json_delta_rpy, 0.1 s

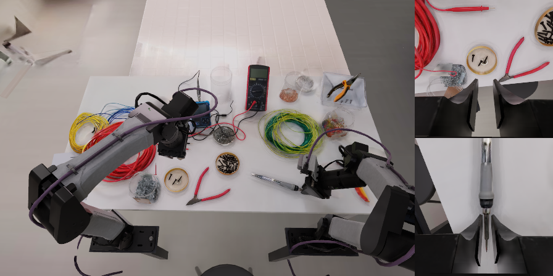R 160 -278 24, 14 65 -75, 94 -31 -10, 13. L 228 143 146, 29 -4 -96, -15 -99 0, 23. Camera -99 26 843, 49 3 -87, 2 -100 -2

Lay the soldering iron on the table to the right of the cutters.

{"right": {"position": {"x": 0.0, "y": 0.1, "z": -0.4}, "grip": 0.01}}
